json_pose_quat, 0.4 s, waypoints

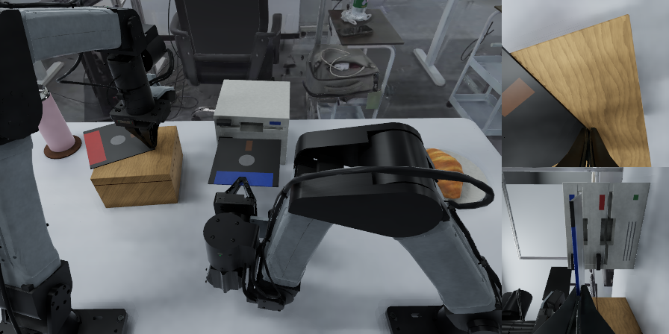R 230 23 106, 99 -11 1, 0 -3 -100, 2. L 351 218 110, -1 -2 -100, -22 -97 2, 3. Camera -178 0 563, 70 1 -71, 0 -100 -2
{"right": {"position": [0.230, 0.023, 0.106], "rotation": [0.464, -0.478, 0.518, -0.536], "gripper": 0.002}, "left": {"position": [0.351, 0.218, 0.110], "rotation": [0.011, 0.994, -0.111, -0.003], "gripper": 0.003}}

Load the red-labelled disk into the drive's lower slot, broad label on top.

{"right": {"position": [0.244, 0.020, 0.109], "rotation": [0.466, -0.474, 0.522, -0.534], "gripper": 0.000}, "left": {"position": [0.347, 0.222, 0.148], "rotation": [0.021, 0.990, -0.136, 0.029], "gripper": 0.043}}
